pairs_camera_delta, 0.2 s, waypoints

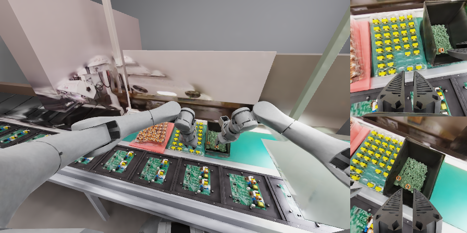R 285 175 772, 3 49 87, 98 -18 7, 33. L 100 197 772, 17 56 81, 91 21 -34, 32. Base. Camera 649, 0 -87 -50

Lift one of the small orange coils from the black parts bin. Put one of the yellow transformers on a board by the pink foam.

R: position x=-1 y=+4 z=+1 rotation rx=-0.2 ry=+0.0 rz=-0.2 | L: position x=+1 y=+4 z=+4 rotation rx=+0.2 ry=+0.0 rz=+0.4 grip=+1 | base forward=+0 left=+0 turn_left=+0.0
